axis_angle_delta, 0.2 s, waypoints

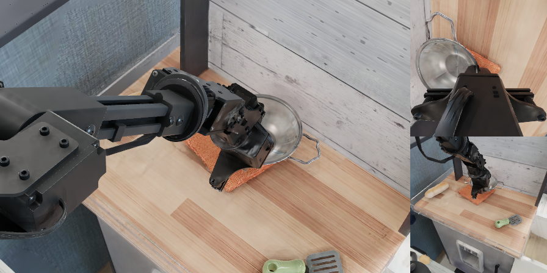R 329 47 56, 32 7 -95, -93 -18 -32, 6. Camera 30 -173 624, 42 39 -82, 68 -74 0

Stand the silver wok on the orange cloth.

position: -0.4 3.0 0.0; rotation: -0.03 -0.11 -0.99 7.6; gripper: 0.0
